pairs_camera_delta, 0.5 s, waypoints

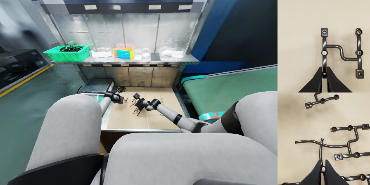R -23 117 740, -59 18 79, 58 -58 57, 5. L -177 84 784, 14 25 96, 96 18 -19, 6. Base. Camera 661, -1 -71 -71

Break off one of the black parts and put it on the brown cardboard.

R: position x=+0 y=+0 z=+0 rotation rx=+0.0 ry=-0.1 rz=+0.1 grip=-5 | L: position x=-20 y=-20 z=+37 rotation rx=+1.2 ry=-4.8 rz=-5.0 grip=-6 | base forward=+0 left=+0 turn_left=+0.0
